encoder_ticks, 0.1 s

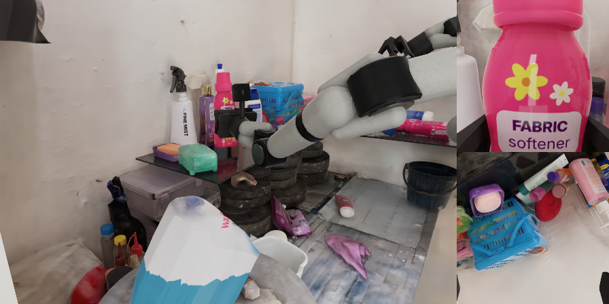R joints 34 89 126 -141 31 -21 -90, 300 -178 512, 79 2 -61, 26 89 38, 89. L joints -78 42 -93 -78 93 -45 -6, 616 140 401, 84 -50 18, -51 -86 -1, 56. Camera 62 841 574, 58 -75 -31, -79 -61 0
2434,3061,3482,443,2401,1814,1020,89,1164,2531,986,1166,3107,1537,1976,56

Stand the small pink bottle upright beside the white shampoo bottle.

2434,3061,3482,443,2401,1814,1020,89,1222,2475,1016,1229,3085,1460,1977,40
